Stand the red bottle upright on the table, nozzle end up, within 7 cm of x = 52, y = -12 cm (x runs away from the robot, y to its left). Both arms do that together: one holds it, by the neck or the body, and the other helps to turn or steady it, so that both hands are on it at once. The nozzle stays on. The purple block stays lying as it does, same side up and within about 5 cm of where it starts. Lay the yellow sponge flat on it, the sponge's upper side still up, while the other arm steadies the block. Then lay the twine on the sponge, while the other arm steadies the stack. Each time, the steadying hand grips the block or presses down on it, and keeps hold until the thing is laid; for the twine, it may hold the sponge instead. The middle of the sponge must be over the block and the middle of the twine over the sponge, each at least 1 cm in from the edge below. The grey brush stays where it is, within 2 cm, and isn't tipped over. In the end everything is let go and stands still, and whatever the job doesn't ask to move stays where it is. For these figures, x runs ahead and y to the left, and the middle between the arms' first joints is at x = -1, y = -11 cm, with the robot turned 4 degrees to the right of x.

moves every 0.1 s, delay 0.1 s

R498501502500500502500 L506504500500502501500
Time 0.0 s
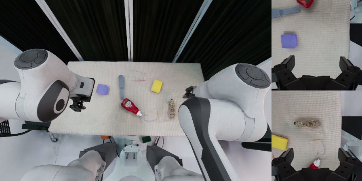C569 R564637282499600502496502400085e559556162 L441640290499600501491501400085e433555171

R495502504500501504500 L512509501500503501500
R491504509500502507500 L522517502500506502500
R489506512501502509500 L527522503500507503500
R491505511501501508500 L524519503501506503500
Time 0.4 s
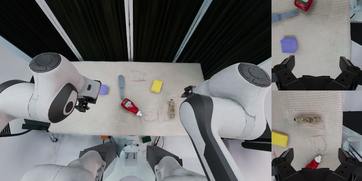C569 R562638284492600502494502400085e559555164 L447644290496600501484500401085e433554173

R492505510501502508500 L523518503501505502500
R489505510500502509500 L523519502501506502500
R488507512500502509500 L527523502500507503500
R489508512501502509500 L527524503501507503500
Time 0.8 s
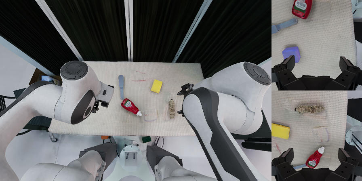C569 R557641287480598503491501400085e562553168 L457652290492600503475501403085e433552179

R489507512502502510500 L525523504501507503500
R490507510501502510500 L523522502501506503500
R490508511501502509500 L524523502501506503500
R489509513501502509500 L524523503501506502500
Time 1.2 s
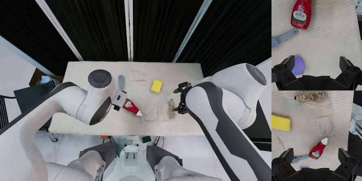C569 R553644291467594505487501401085e564552173 L468662291488599504465500406085e436549187

R489508512502502509500 L524523503501506502500
R490509512502502509500 L524524503501506503500
R489509512502502509500 L525524504502506503500
R489509511501502509500 L524524503502506502500
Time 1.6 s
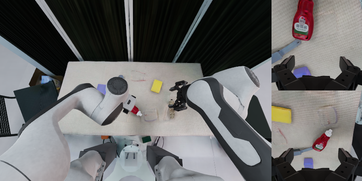C569 R548647296456589508484501401085e566550179 L478671292485599507456500410085e440548198

R489510511501502509500 L523525504501506502500
R490510512502503509500 L522525504501506503500
R490509512502503509500 L524524504502506503500
R491510510502502508500 L520522503502505502500
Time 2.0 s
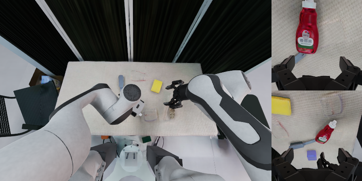C569 R544651300445583511480500402085e568549185 L488682293483598510447500415085e444548210

R492508508502501506500 L515517503501504501500
R494506508502501505500 L511514503501503501500
R495505506501501504500 L510512503
R497504505501501503500 L508509502501502501500
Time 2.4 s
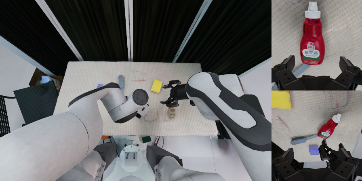C569 R540654303438577513479500402085e568548190 L494689293482597513442500418085e447550220

R498503504 L507507502
R498502504501501502500 L506505502
R499503504 L505506501500501501500
R499504504500501502500 L505506501
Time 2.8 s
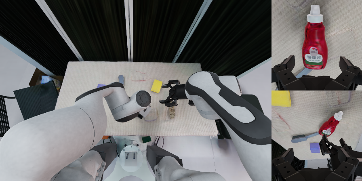C569 R539655304436575515478500403085e568548192 L496691294481597513441500420085e448551224

R498504504500500502500 L506506501501501500500
R497502504501500503500 L506506501
R499502502 L503504500
R500500501 L501502500
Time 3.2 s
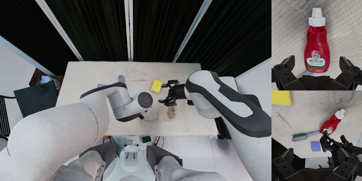C569 R538656305434573515477500403085e568548195 L498694294481597514439500420085e449552227

hold
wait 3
L499507502
L497515503
L496528505
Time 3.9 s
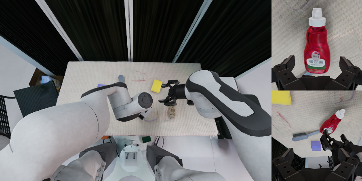C569 R538656305433573516477500403085e568548195 L497695294481597515440500420085e449552229

L495535506500499500500
L497524505
L498518504
L498516505
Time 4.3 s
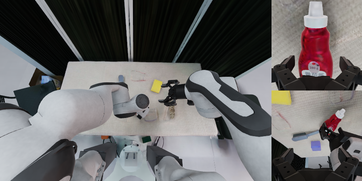C569 R538656305433573516477500403085e568548195 L495706296481597514440500420085e451557241

L497518503
L499515502
L501502503500500500460
L502498501500500500460
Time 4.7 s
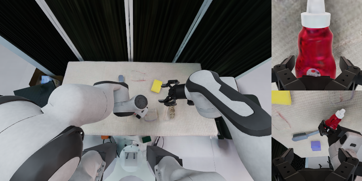C569 R538656305433573516477500403085e568548195 L494712297481597514440500420083e452560245

L501500499500500500460
L500500499500500500460
L500501499500500500460
L500501499500500500460
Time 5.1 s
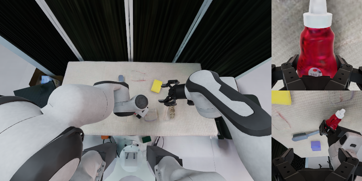C569 R538656305433573516477500403085e568548195 L494712297481597514440500420068e452560245

R498501502 L500494499500500500460
R496502504500501501500 L500488499
R492504509501502504500 L500476503498500499490
R489506512502502505500 L501468507497499497490
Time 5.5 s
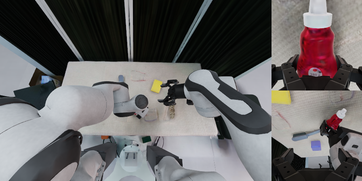C569 R537656306432572516477499403085e568548197 L495709297481597514440500420067e451558243

R487508513502501506500 L501472513494497492490
R486508514502501506500 L502481515492496489490
R487507514503502506500 L503489519490496486490
R488508514503502506500 L505490521490496486490
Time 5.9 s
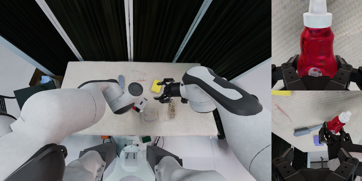C569 R532659311427566519475499403085e566548205 L495700302492600505445499417067e447555238

R487509513502502506500 L507490521491496485490
R487509513502502506500 L507491520491496485490
R488509513502502506500 L506491521491496484490
R488509513502502506500 L506491521491496484490
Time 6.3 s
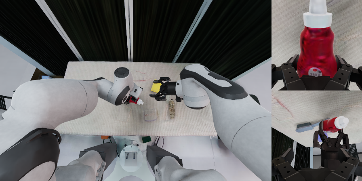C569 R526663316422559522472499404085e563549213 L496697310513599492451500413067e442557243

R488510513502501505500 L507491522491496484490
R488510513503501505500 L507492521492496484490
R487510512503502506500 L507493522492496483490
R488510512502502506500 L506493522493496483490
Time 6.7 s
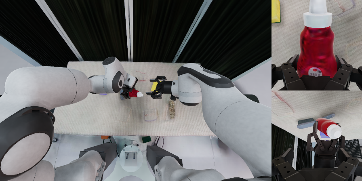C569 R521667321418552525471500404085e559551222 L498694319536592482457499410067e434561250

R489511512502502505500 L505493521493496484490
R490509512502501504500 L506493519495496486490
R493507508502501503500 L505494514496498490490
R494506505501501503500 L505495511497498492490
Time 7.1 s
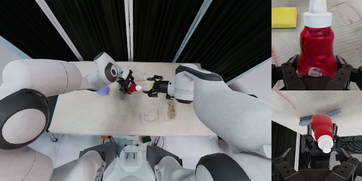C569 R517671325416546527469500405085e556553230 L499693327555581477462499407067e426567258

R495504505501501502500 L504495510497498492490
R495504505501501502500 L503496511498498492490
R496504505 L501497509498499493490
R497503503501501502500 L503495508499499495490
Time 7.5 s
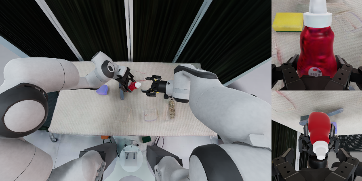C569 R515673327415544529468500405085e555555233 L500693330563574476465499406067e422571261

R497504503 L504495507499499495490
R497504504501501502500 L503495508499498494490
R498503503 L502497507499499495490
L500497504
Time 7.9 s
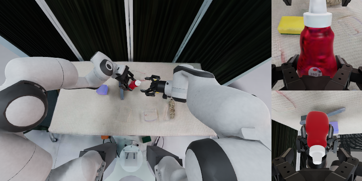C569 R514674328414542529467499405085e554556235 L500692333568569476467499406067e420574263

L502496501
L502496501
L500497501
L500497502
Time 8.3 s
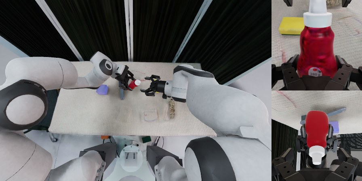C569 R514674329414541530467500406085e554556236 L501692333569568476467500406067e419574264

L500497501
L501498500
hold
hold
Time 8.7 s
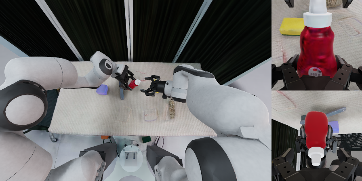C569 R514674329414541530467500406085e554556236 L501692333569568476467500406067e419574264

hold
R494502502
R488504504
R479509508
R474512511
R476512511
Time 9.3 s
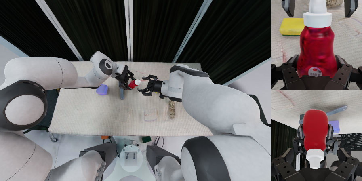C569 R508676330414541530467500406085e552557237 L501692333569568476467500406067e419574264

R481510509
R490506506
R494504504
R497502502500500500460 L500499500
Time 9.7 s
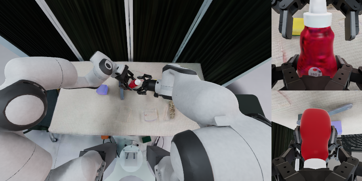C569 R501679332414541530467500406085e548560241 L501692333569568476467500406067e419574264

R499501502501500500460
R500502501500500500460 L500500500
R500502501500500500460
R500501501500500500460
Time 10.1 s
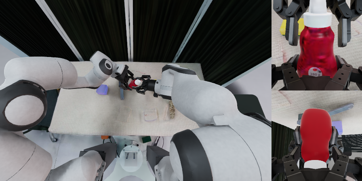C569 R501680333414541530467500406058e548560241 L501691333569568476467500406067e419574264

R499501501500500500460
R499502501499499498460 L500501500499500497490
R498502501498499495460 L500502500498500495490
R496504501497500489460 L501504500497500490490
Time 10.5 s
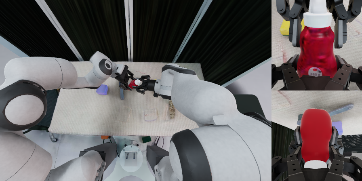C569 R500680333414542530467500406051e548560241 L501692333570567476467500405067e418575264

R495505501496501486490 L501504500496501486490
R495506501495500484490 L502504499495501483490
R495507502495500484490 L501505500495500483490
R496507503495500484490 L502504501495500484490
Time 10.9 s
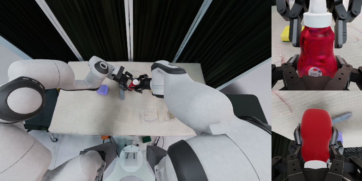C569 R498683333425560527467502405051e545559238 L501694333582550472467501406067e411584269

R496506501495501485490 L501504500496501486490
R498504502497501490490 L501502501497501491490
R500505501498501494490 L501503501498500495490
R501507501498500496490 L501505500498500496490
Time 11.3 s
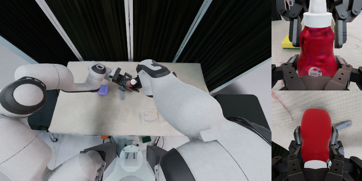C569 R496685334437573524467503406051e541559237 L501696333589534470467503406067e404595273

R500507501498500495490 L501505500498500495490
R500507501499501496490 L500505501499500497490
R500505500 L499504500
R501503500 L500502500
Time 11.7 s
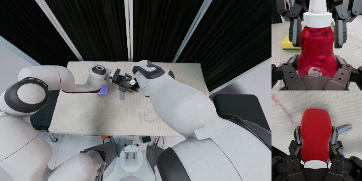C569 R496687334440577523468503405051e540560237 L501698333591529469467503406067e403598274

R502503500
R501502500
R501502500
R501502500
R501502500
R501502500
R501502500
R501502500500500500534
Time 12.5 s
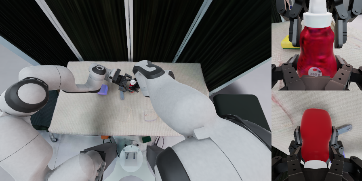C569 R496687334440577523467503406051e540560238 L501698333591529469467503406067e403598274

R501502500500500500534
R501502500500500500534
R500499500500499500526
R503491499500500500517 L500501500501501499518
